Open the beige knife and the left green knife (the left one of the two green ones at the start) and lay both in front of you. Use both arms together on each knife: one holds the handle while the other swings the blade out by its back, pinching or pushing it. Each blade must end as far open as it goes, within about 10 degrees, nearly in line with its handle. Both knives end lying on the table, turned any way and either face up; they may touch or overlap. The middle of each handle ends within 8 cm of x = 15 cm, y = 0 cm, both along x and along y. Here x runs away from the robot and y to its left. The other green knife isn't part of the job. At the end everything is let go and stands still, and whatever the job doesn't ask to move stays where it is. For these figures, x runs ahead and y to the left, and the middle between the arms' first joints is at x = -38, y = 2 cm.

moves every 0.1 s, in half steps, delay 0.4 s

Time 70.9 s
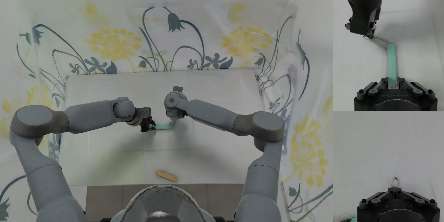C565 R519812384510597523598494481000e588707324 L493810366541591508503508400019e399685320

R520508480493536507500
R520508480494536503500
R518506478496536501500
R517506474499536501500
R516506473499536501500
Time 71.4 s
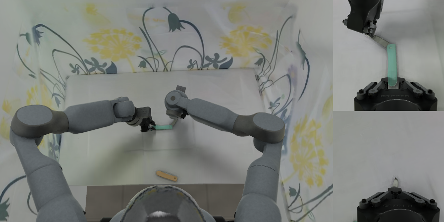C565 R520812383511598519594496466000e588708324 L493810366541591508503508400019e399685320

R512506471499536501500
R510506472499536501500
R507506469497536500500
R506506468497536500500
R502506469499526501500e503520489
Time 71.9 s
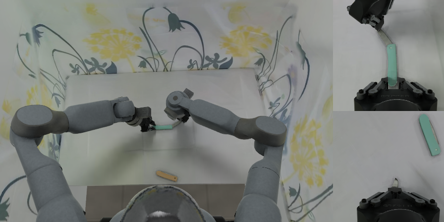C565 R525812378516598513577496436000e589711321 L493810366541591508503508400019e399685320

R499506469497516503500e506518489
R499506472497508503500
R497506476
R498498483
R498492489
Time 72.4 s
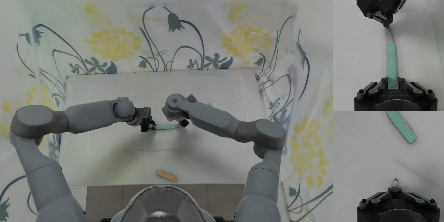C565 R527812372519598508555496416000e590714320 L493810366541591508503508400019e399685320

R499482496
R499474499
R497482500
R497492500
hold
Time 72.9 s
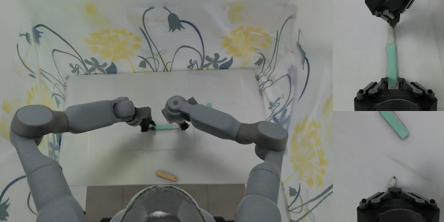C565 R527811368519598506553495415000e591715319 L493810366541591508503508400019e399685320

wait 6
R500496500500494500500 L500500500500500500514
R500492500500490497500 L500500500500500500514
R499486501502480496500 L500500500500500500512
R497482500502470496500
R500478500502466496500 L500488500
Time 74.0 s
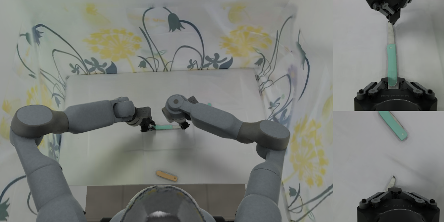C565 R526808368518598507553496416000e592713319 L493810366541591508503508400020e399685320

R501474501502466496500 L500476500
R501478501503472497500e511464509 L500470492497504500500
R500484503501478499500e508464509 L501470483496508498500
R503484506502470496500 L504472462497512500500
R501482510503464495500 L503478441496512501500e488474492
